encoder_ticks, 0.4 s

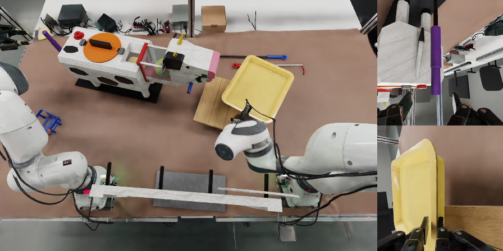R joints 22 -14 50 -149 -49 114 -136, 290 -248 220, 69 -43 -58, -51 28 -82, 14. L joints 14 41 47 -73 -81 65 -57, 623 794 368, 38 -82 -42, 91 42 1, 59. Camera -85 10 1040, 35 2 -94, 0 -100 -2
2293,1884,2615,351,1490,3346,497,14,2209,2515,2580,1215,1122,2788,1396,59

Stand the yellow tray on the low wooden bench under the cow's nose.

2296,2010,2683,408,1386,3319,565,0,2209,2515,2580,1215,1122,2788,1396,59
